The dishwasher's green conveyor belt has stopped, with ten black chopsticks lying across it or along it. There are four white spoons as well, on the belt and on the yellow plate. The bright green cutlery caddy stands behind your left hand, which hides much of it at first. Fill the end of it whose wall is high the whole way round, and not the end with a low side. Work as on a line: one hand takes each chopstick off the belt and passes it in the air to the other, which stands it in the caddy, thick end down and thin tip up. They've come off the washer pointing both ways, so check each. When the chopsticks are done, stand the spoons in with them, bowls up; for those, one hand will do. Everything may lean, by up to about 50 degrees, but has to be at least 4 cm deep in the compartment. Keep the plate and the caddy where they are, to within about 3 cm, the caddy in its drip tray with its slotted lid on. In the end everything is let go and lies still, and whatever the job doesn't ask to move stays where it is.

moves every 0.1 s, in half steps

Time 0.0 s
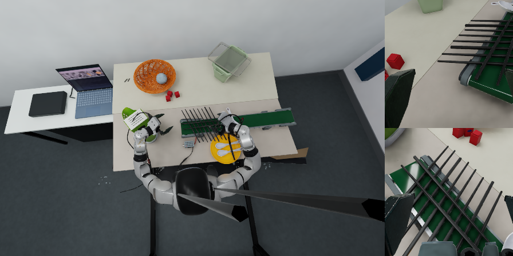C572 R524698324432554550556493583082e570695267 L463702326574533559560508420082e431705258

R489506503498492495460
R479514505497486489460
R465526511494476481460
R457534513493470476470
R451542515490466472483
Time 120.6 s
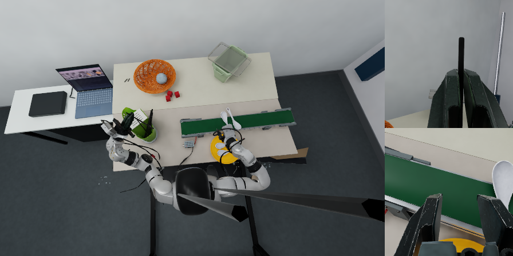C572 R536709316466555576591497542031e577694248 L432650314559454566568485429004e434698266

R578528499473512490500 L457504486503492504496
R555518500483510493500 L469506490502494501496
R548516499484508496500 L474504493502494501496
R547512501485508494500 L474504493502494501496
R549514502486510492500 L473504492502494501496
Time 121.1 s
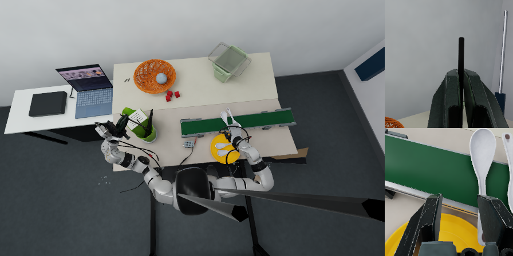C572 R545714316471567569592499539031e579690246 L427650312558454567570487430004e431696264

R543512500489508494500 L476506494500494500496
R537510499491508495500 L478504495e485502481
R536506501492508493500 L482504495500494500496e486502479
R531506501494506494500 L485500494
R530506500493506496500 L488500496503498499496
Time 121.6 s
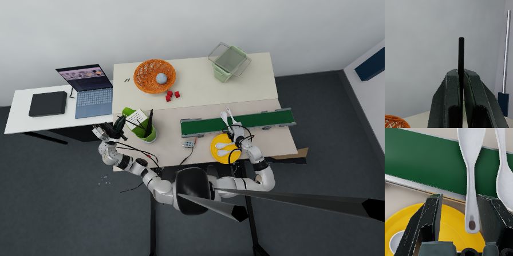C572 R550716315474571565593500538031e579688246 L424651311557454568572488432004e429696261

R531506501494506494500 L485500494
R529504502494506494500 L487500495502496501496
R524502502496506495500 L489500494
R518502501497506496500 L493502496
R515500501 L493502496
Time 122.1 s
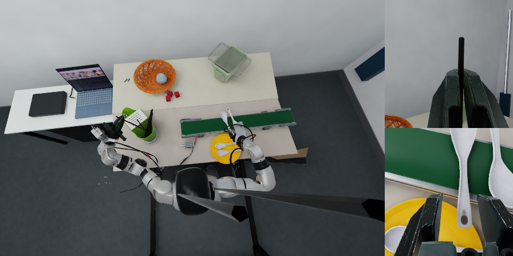C572 R552716315476573563593499536031e579687246 L423651311556454568573489432004e428696261

R513500500 L493502496
R512500502 L493502496
R511498501 L495500497
R506498501
hold
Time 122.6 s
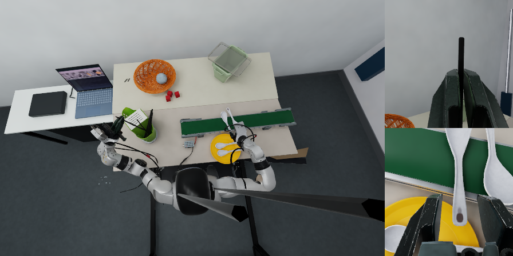C572 R553716315477574563594499535031e579687246 L423651311556454569573489433004e428696260

hold
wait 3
R500516509500498500500 L502516505496490503496
R498534517 L504530509493482505496
R498548521502496501500 L507544513489470508496
R496556520 L507552517486464509496
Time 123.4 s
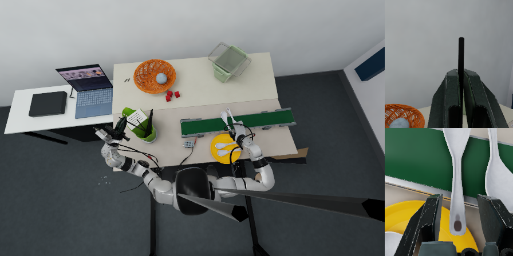C572 R554722318477574564594499535031e579688247 L424658313549459577580488442004e431702259

R497548514 L505556516486460509496
R495538509 L503554515485458510496
R496522503500498500469 L503554515485458510496
R495510502500498500469 L502554517485458510496
R495502502500498500483 L504556518484458509496
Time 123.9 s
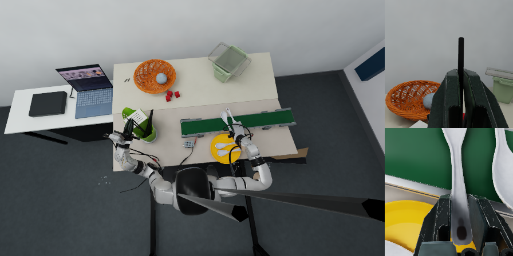C572 R554728319477574563593499535015e578692249 L425671316526471592594488470004e438714257

R495502502500498500486 L504558518484458509496
R496500500500498500486 L505556516486466509496
R497500501500498500486 L503552515491472509496
R494478499 L504544514496484507496
R491458500502498501490 L506540515498492504496
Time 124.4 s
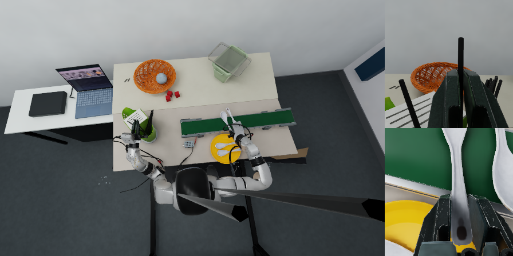C572 R554727319477574563593498536015e578691249 L426682319508480598599490490004e446721254

R465442502511494506490 L504524509501496503524
R444438504518490510490 L502512505499498502524
R444452504518490510490 L501504503499498502516
R437464503519490510490 L501504489
R426472503524490511490 L499504477
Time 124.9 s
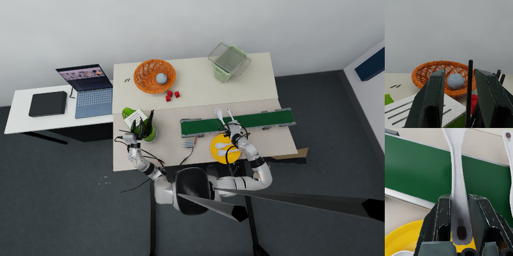C572 R543717320469565569591498542015e578692250 L426685319507480598599491491026e448722253

R417472503526488512490 L499502468
R416476500526486512490 L505496469500506500509
R418476501526486512490 L510492473500512500509
R419478502525486509490 L512492477499514497505
R419478502525488509490 L516492488497518496500
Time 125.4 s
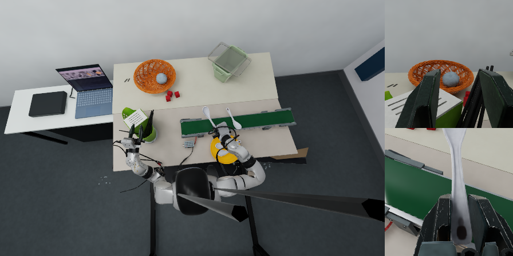C572 R525711321457548577586498550015e574700254 L427683313513480597598491485035e446722250

R419480499525488509490 L521490500497522496500
R421480498525488509490 L521490507496524498500
R419478499527486508490 L520492509497526496500
R417476498527486508490 L522492510497526496500
R419476499527486510490 L522490510497526496500
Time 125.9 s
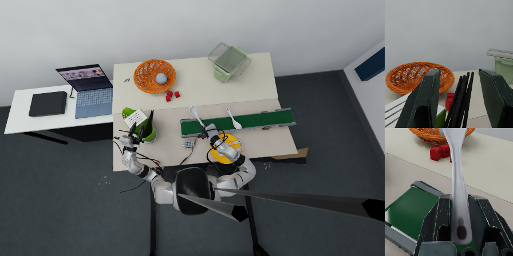C572 R507707321447529579582494557015e566708260 L431680314530480593594490468035e441719252

R418478497527486510490 L524492511495526497500
R419478499527486510490 L524492511495526497500
R419480499526486507490 L522492510496526495500
R417478498527486508490 L522490510497526496500
R416478496527486510490 L522490510497526496500
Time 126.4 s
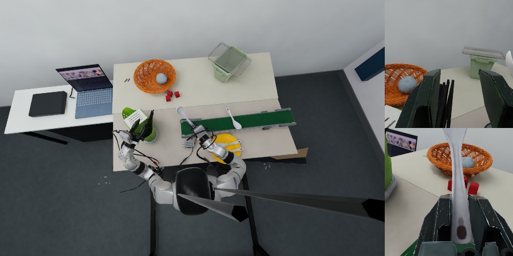C572 R491703323439510578577488562015e556713266 L436677316547481586586489450035e437714255

R417476494527486510490 L520490509496524498500
R415476493527486510490 L520488509496524498500
R415474493527484510490 L520488509498524499500
R421476494527486510490 L520490509499524497500
R445482493519490506490 L515494506499516497500
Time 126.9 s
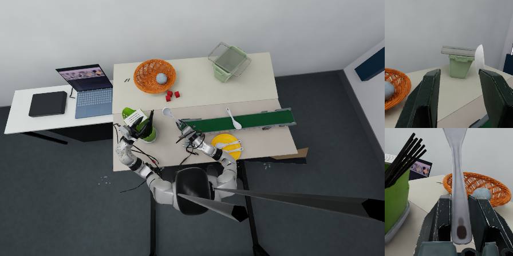C572 R474699323432492573573482566015e544716271 L440674318562482576576487436035e434709258

R452484492518490505490 L512494504499512497500
R454482489515488506490 L512492504498512499500
R454480489514490508490 L509492505500512500500
R459482487513490505490 L507494504500510500500
R465482488512492504490 L507496504501508498500
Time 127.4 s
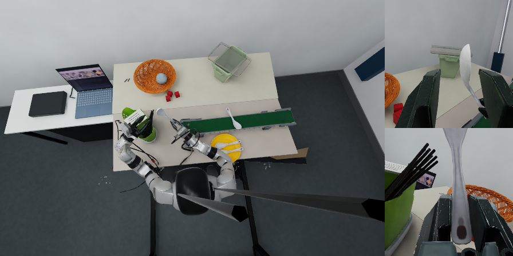C572 R467698324429484569571477567015e539716273 L442673318568482571570486430035e433707259

R470484488511492506490 L505494503501506498500
R470484488509492505490 L505494503500506500500
R473482488509492505490 L505494503
R473482488509492505490 L504494502500504500500
R474482486509492505490 L504494500501504498500
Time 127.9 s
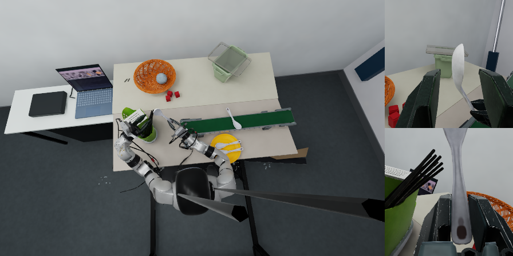C572 R464697324428480567570475567015e535715274 L443673319571482569567486427035e433706260

R478484486507494504490 L502496501
R484486487505494503490 L502496501
R487486486504494502490 L502496501
R487486486504494502490 L502496501
R487486486503494504490 L500496500
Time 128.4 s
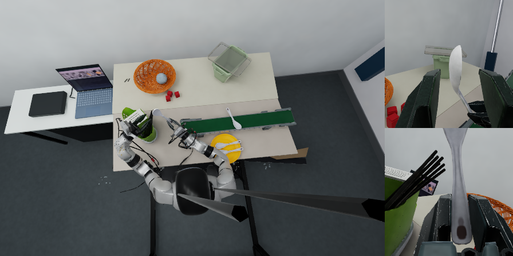C572 R463697324428480566569475567015e534715274 L443672319571482568566486427035e433705260

R488484484503494504490
R491488488503496504490
R493490492
R497496496
hold
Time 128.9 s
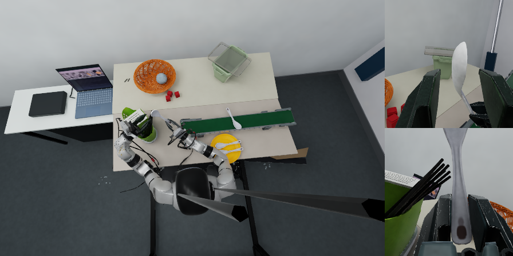C572 R461695322427478565568475569015e534715274 L443672319571482568566486427035e433706260

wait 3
L507502504504494497500
L512504507506486494500
L519502515507484495492
L519496519506486497492
L521494525503492499500
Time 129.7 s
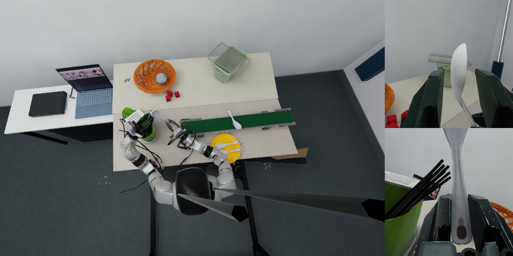C572 R461695322427477565568475569015e534715274 L447672321566476571570485430028e438709262

L523492528
L527492530
L528496533
L517500523499498502472
L508502511499498502472
